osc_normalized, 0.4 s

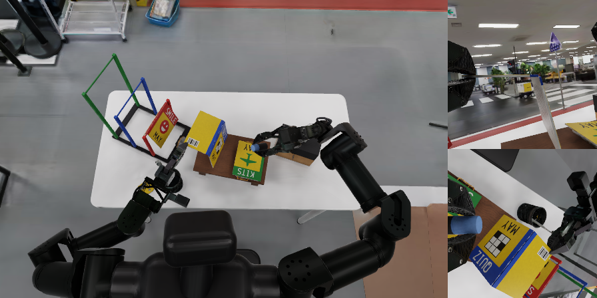R 460 -177 285, 0 75 -66, 92 26 30, 24. L 475 91 258, 89 -45 -3, 4 13 -99, 3. Camera 35 -48 1315, 37 -1 -93, 2 -100 2

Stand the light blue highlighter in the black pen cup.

[0.000, 0.000, 0.000, 0.000, 0.000, 0.000, 0.70, 0.096, 0.176, 0.081, -0.574, 0.253, -0.108, 1.00]
